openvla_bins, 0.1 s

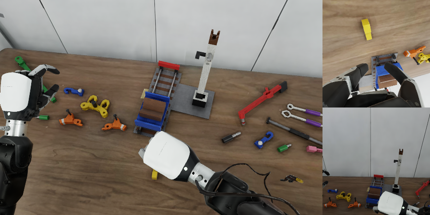R -13 129 679, -9 -1 100, -95 -32 -9, 27, tips -9 131 178, -6 179 172, -12 129 110, -34 125 105, -51 127 109. L -295 -78 705, 53 -28 80, 16 -90 -42, 29, tips 53 131 170, 49 181 163, 41 132 105, 62 128 97, 78 128 96. Camera 759, -1 -47 -88

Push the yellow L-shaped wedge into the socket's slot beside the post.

127 135 132 130 133 120 76 128 128 128 128 128 128 128 128 128 128 128 128 128 128 128 128 128 128 129 128 128 89 128 128 128 128 128 128 128 128 128 128 128 128 128 128 128
